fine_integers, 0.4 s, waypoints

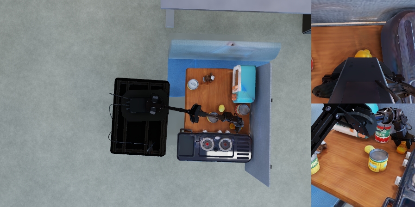R 529 -144 21, 34 -32 -89, -16 -95 28, 33. Camera -29 14 2020, 2 0 -100, 100 -1 2
52902,-14399,2118,27819,-1553,5240,3317

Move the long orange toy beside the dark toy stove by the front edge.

42892,-10466,13062,27954,-1859,5191,2284
